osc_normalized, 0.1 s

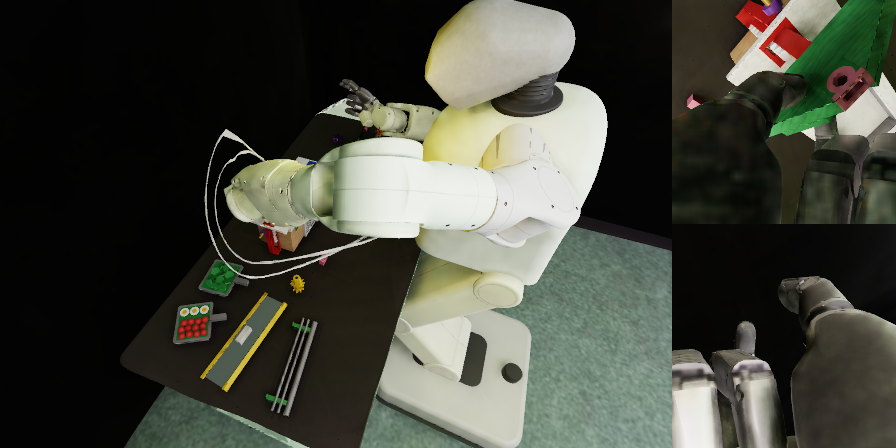R 520 -414 253, 83 7 55, -47 60 65, 31, tips -33 -76 200, -29 -113 199, -15 -76 100, 4 -80 92, 22 -87 79. L 509 160 215, 49 -11 -87, -5 -99 10, 14, tips -30 93 191, -30 114 191, -12 79 98, 5 80 91, 24 86 80. Camera 148 690 863, 22 -61 -76, -94 -34 0

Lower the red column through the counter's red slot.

[0.000, 0.000, 0.000, 0.000, 0.000, 0.000, 0.29, 0.000, 0.000, 0.000, 0.000, 0.000, 0.000, 0.000, 0.000, 0.000, 0.000, 0.000, 0.000, 0.000, 0.000, 0.000, 0.001, -0.002, -0.017, 0.000, 0.000, 0.000, 1.00, 0.000, 0.000, 0.000, 0.000, 0.000, 0.000, 0.000, 0.000, 0.000, 0.000, 0.000, 0.000, 0.000, 0.000, 0.000]
